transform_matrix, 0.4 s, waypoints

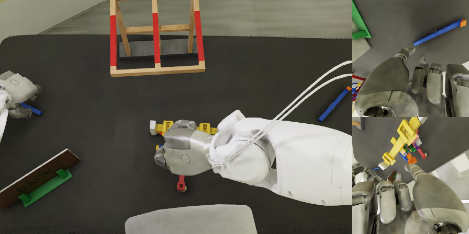R 355 39 258, 44 18 -88, -2 -98 -22, 23, tips -48 -75 196, -45 -103 196, -28 -73 100, -8 -77 94, 10 -85 84. L 516 454 75, 2 20 -98, 99 -13 0, 24, tips -48 76 193, -47 108 191, -28 77 99, -7 79 94, 11 85 83. Camera 170 35 1015, 32 1 -95, 2 -100 0
right matrix: 0.897 -0.023 0.442 0.355 -0.116 -0.976 0.185 0.039 0.428 -0.217 -0.878 0.258; gripper: 0.023; thumb: -0.048 -0.075 0.196; index: -0.045 -0.103 0.196; middle: -0.028 -0.073 0.100; ring: -0.008 -0.077 0.094; little: 0.010 -0.085 0.084
left matrix: 0.128 0.991 0.024 0.516 0.972 -0.130 0.195 0.454 0.197 -0.002 -0.980 0.075; gripper: 0.024; thumb: -0.048 0.076 0.193; index: -0.047 0.108 0.191; middle: -0.028 0.077 0.099; ring: -0.007 0.079 0.094; little: 0.011 0.085 0.083

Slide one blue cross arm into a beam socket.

right matrix: 0.898 -0.024 0.440 0.356 -0.119 -0.975 0.188 0.039 0.424 -0.221 -0.878 0.259; gripper: 0.025; thumb: -0.048 -0.076 0.196; index: -0.044 -0.103 0.195; middle: -0.028 -0.073 0.099
left matrix: 0.209 0.976 0.055 0.525 0.943 -0.216 0.252 0.472 0.258 0.000 -0.966 0.056; gripper: 0.027; index: -0.047 0.107 0.191
